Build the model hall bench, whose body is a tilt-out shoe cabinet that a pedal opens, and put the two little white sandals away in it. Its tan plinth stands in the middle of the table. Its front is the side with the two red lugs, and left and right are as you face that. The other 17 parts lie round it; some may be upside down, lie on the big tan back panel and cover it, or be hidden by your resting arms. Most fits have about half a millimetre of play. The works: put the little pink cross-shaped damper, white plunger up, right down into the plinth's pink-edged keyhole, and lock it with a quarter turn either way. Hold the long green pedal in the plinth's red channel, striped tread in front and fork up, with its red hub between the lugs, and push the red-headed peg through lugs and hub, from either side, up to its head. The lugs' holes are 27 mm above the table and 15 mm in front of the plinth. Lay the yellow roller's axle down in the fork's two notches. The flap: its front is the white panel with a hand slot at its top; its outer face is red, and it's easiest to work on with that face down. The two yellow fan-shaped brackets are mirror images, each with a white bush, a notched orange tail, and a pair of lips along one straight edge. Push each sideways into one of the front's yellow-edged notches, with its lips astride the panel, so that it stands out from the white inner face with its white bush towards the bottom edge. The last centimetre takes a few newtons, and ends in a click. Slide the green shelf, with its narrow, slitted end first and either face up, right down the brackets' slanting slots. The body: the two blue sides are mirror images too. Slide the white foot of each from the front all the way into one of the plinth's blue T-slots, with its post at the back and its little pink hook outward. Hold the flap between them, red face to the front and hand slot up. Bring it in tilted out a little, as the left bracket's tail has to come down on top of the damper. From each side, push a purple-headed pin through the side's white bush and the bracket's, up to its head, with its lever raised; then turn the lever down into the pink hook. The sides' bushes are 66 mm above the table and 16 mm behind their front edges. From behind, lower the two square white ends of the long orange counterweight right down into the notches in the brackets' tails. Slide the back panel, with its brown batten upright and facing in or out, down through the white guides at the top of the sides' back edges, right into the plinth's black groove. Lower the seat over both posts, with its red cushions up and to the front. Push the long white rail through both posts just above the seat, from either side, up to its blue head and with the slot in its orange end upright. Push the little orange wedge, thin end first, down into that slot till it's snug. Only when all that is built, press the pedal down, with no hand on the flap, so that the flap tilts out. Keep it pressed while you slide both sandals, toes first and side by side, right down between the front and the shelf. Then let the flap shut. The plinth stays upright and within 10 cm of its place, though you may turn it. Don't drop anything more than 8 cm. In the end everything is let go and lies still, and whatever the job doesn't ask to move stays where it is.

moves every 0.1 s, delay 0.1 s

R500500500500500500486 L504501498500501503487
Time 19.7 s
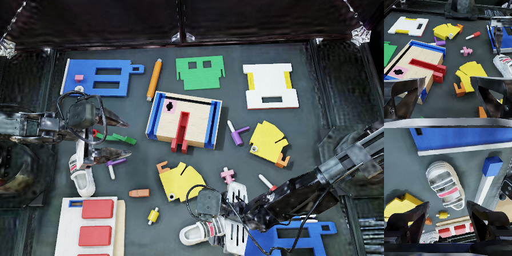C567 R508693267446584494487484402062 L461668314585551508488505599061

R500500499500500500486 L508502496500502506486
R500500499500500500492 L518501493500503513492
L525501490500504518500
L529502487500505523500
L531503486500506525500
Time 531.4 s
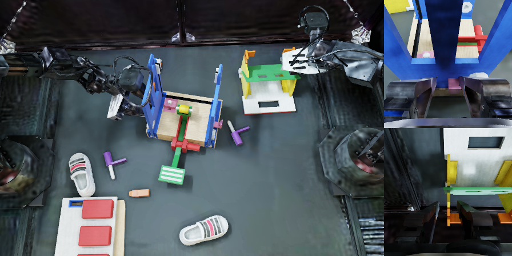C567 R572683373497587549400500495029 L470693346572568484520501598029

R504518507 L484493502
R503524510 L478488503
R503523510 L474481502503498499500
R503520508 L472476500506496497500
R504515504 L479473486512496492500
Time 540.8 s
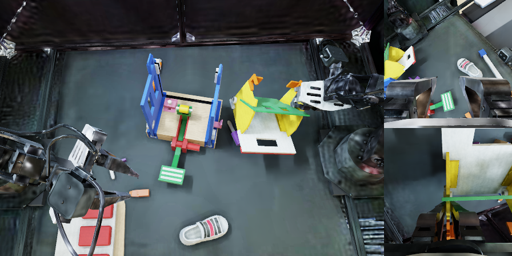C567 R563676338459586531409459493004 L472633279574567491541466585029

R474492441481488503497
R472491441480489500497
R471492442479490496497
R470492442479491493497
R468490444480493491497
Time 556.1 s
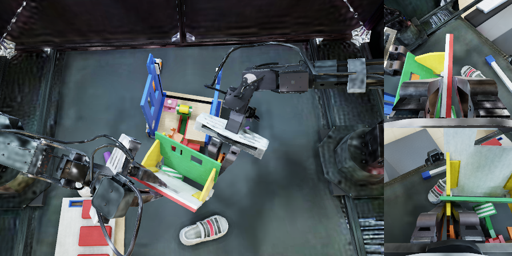C567 R510663292473576441411504546004 L485645279578562489540465584010

R498501500
R498500500
R498500500
R498500499
R497501500
R498500499
hold
R498500500
R498500500
hold
R498500499
R498500499
R498500500
R497500500
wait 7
R499498501
hold
hold
R500499500500500500519
R500499499500500500519
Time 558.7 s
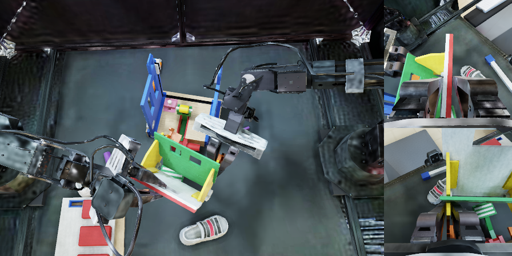C567 R510663292472576441412504547006 L485645279578562489541464584010

R501499500500500500513
hold
hold
hold
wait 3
R501497502501499501514 L500501500
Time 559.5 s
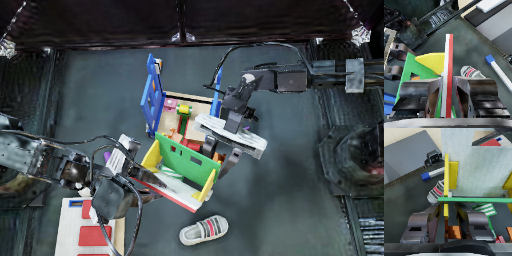C567 R510663292472575441412505547021 L485645279578562489541464584010

R501492506501500502515 L500503500
R504486510501500502509 L500502500
R505480514 L500502500
R509480518501502505500
R512480520501503508500
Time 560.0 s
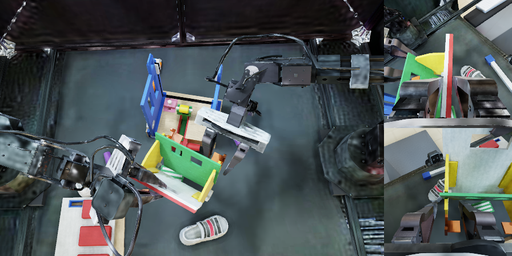C567 R511659295471575441412503547035 L485646279578562489541464584010

R514487520503506516500
R516497518505508521500
R516510516509511524500
R516519515511512524500
R516528512516511523500
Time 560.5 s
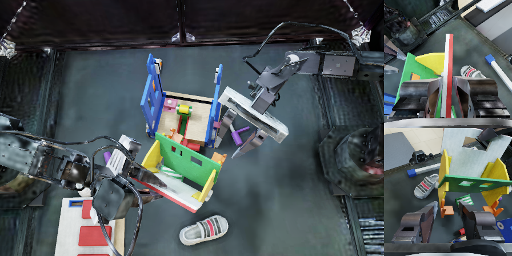C567 R516655302449569449418479554035 L485646279578562489541464584010

R517534510521511521500
R518538510526509516500
R519542509530507511500
R519545511534504504500 L497510503500498503490
R519548511536503498500 L496519505500495504490
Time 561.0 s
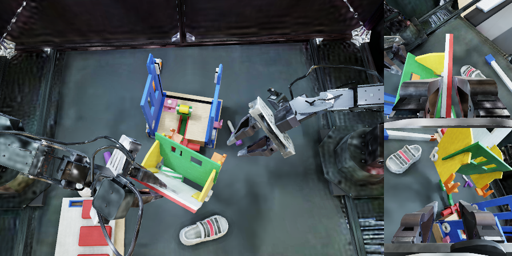C567 R523669308422560483440434545035 L485646279577562489540465584010

R518546511538499493500 L495530511499489505490
R518544511541496488500 L495536515499485505490
R515540512540497483500 L496535519499484503490
R514537512538498480500 L498530523500484501490
R513534511536497478500 L500519519501488500490
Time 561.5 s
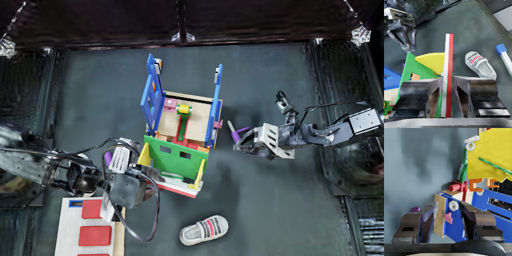C567 R529685313428567519432427501035 L483659286574567503522471593010

R510530511536497477500 L501510514501493499490
R508527512535497475500 L502500507501497499490
R507525512535498474500 L503492501501499498490
R505522513532500475500 L503492500
R504520513530501475500 L502493500
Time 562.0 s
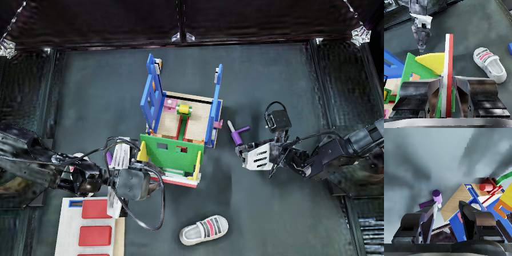C567 R532697318451569553413464468035 L483663289574566509514471595010

R502515510522501481500 L503493499
R502509508515501487500 L502494499
R503505505508500493500 L503493500
R503502503505500496500 L502493499
R503501501503499498500 L502493499
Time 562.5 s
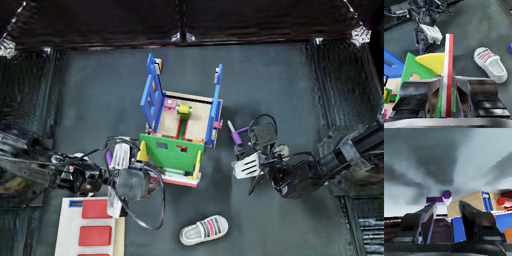C567 R533701321467563570407491464035 L483663289574566509514471595010

R502501501503498498500 L502493499
R501500500502498498500 L502493499
R502501501502498498500 L502493499
R502501501502498499500 L503493499
R501501501502498499500 L503494498
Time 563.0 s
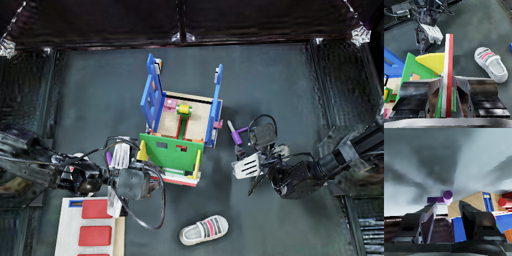C567 R533702321468563571407492465035 L483663289574566510514471595010

R502500501502498499500 L503493498
R503501501502499498500 L502494499
R502500501502499498500 L502494498
R502501501502498499500 L503494499
R502501501502498499500 L502494498
R502501502503498499500 L502494499
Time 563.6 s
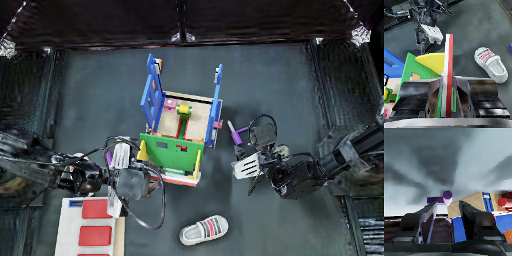C567 R533702321468563571407492465035 L483663289574566510514471595010

R502501501502499499500 L502494499
R503501502 L502494498
R503501501502498498500 L502494499
R503501501502499498500 L502494499
R503501502502499498500 L503494499
R502501501503498498500 L502494498
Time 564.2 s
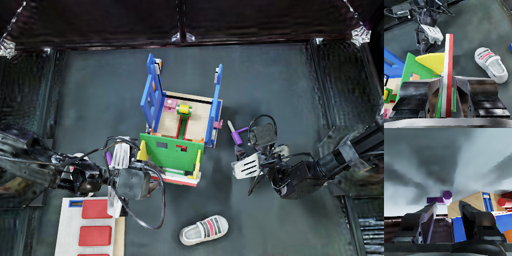C567 R533702321468563571407492465036 L483663289574566510514471595010

R502500501503498499500 L502494498
R502500501502498499500 L502494499
R502501501502498498500 L502494499
R502500501502498499500 L503494499
R502500501 L502494499
R503500502502499498500 L502494499
R503501502502499498500 L502494499
R502500502 L502495499
R503501502502499499500 L502494498
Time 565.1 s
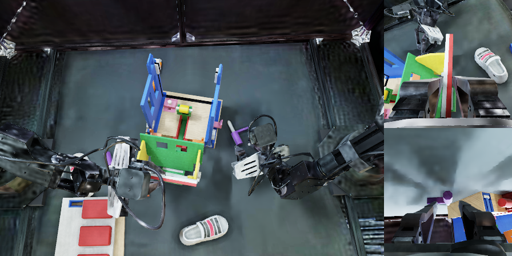C567 R533702321468563571407492465036 L483663289574566510514471595010

R502500501502498499500 L502494499
R502500501502498499500 L504495503
R502500502502498499500 L506496507
R502500501502498499500 L506497514
R502500501 L505498520
R503500502503499499500 L503499517
